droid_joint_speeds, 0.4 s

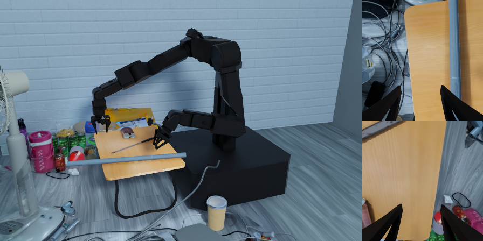R joints -67 1 60 -1 35 68 -8, 688 -199 85, 0 5 -100, 100 4 0, 55. L joints -8 -3 -9 111 -4 2 -68, 462 164 121, 57 0 -82, -12 -99 -8, 55. Torso joints 261. Base. Camera 845 1596 790, -32 -88 -34, -94 34 0

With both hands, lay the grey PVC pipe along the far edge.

[-0.01, 0.00, -0.02, -0.10, 0.02, 0.07, 0.06, 0.44, 0.00, 0.00, -0.01, 0.11, 0.00, 0.01, -0.16, 0.45, 0.010, 0.000, 0.000, 0.000]
